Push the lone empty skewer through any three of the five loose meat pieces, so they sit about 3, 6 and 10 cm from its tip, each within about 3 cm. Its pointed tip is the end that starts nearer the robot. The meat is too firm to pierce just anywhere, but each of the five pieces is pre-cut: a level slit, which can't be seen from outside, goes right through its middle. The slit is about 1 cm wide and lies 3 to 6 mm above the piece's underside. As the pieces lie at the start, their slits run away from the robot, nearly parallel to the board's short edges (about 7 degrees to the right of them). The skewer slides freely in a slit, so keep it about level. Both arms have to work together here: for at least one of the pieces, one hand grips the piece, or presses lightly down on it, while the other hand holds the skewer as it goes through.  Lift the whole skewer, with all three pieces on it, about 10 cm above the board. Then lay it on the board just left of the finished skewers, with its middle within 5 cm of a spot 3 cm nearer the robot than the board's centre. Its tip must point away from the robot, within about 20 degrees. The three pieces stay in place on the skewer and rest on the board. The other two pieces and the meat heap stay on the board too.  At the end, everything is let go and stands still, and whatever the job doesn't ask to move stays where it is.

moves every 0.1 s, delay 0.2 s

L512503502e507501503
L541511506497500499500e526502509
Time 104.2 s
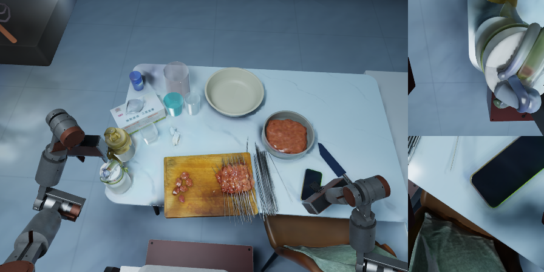C561 R607777335501596529581483555084e637766273 L395762366504600500600496495084e367748321

L580518510494500498500e551501517
L612520508494500499500e572497520
L629516500496501501500e584491518
L630510490499502503500e586485513
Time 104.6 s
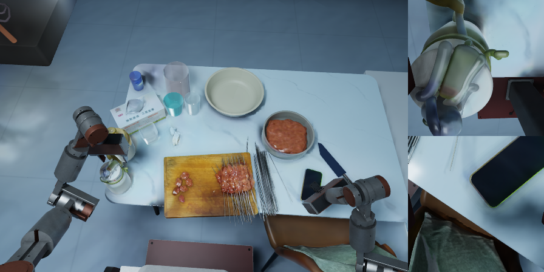C561 R607777335501596529581483555084e637766273 L420767368506600495600494496084e382747325

L617503484502502504500e579481507
L591498483503501503500e564481502
L552497488503501502500e537488499
L519499495e514495499
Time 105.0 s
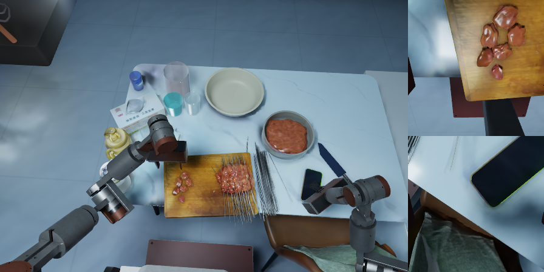C561 R607777335501596529581483555084e637766273 L472771362502600495600498496084e414742329

hold
L497501500
L497501500
L496502500
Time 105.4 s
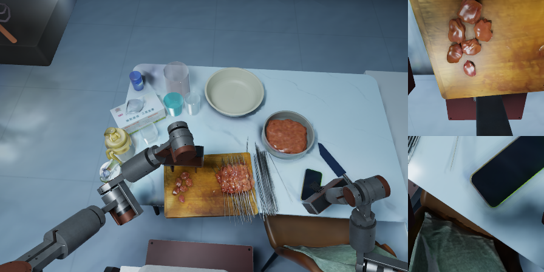C561 R607777335501596529581483555084e637766273 L482770359501600497600499494084e423739328

L498501500
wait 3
R499501503499501501500e498500502
R495503512498503502500e493500509
R490507524496505504500e486499517
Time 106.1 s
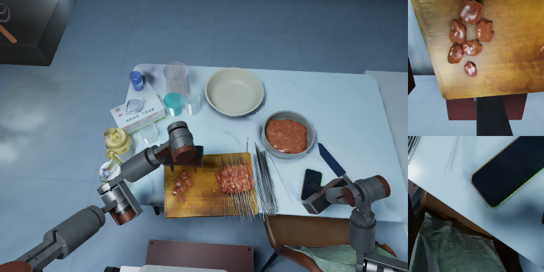C561 R607777335501596529582483555084e637766274 L482770359501600497600499494084e423739328

R486510533495506505500e480497524
R481513540493508505500e475495530
R478515542491508504500e471492534
R476517542491508502500e469489535
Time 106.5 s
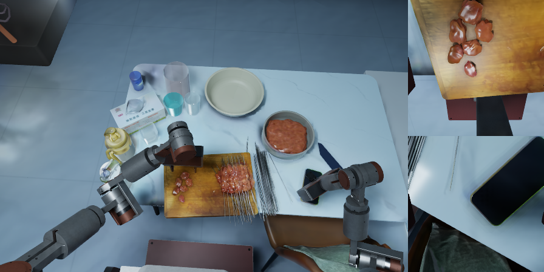C561 R603780347497597522587491549084e631765281 L482770359501600497600499494084e423739328

R476518539491508501500e470487533
R476516534491506499500e470485531
R478514529492505497500e472485528
R483511522494504497500e477487522
